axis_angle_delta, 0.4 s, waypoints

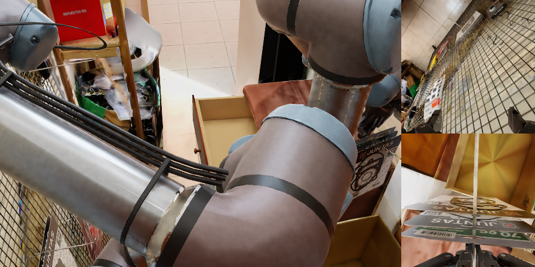R -100 -595 240, 10 -3 -99, 32 95 0, 5. L 381 147 605, 48 0 -88, 0 100 0, 88. Camera -328 329 1075, 47 -54 -70, -75 -66 0

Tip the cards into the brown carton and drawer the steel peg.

right position: -10.0 11.7 -6.0; rotation: -0.19 -0.24 -0.95 2.7; gripper: 0.0
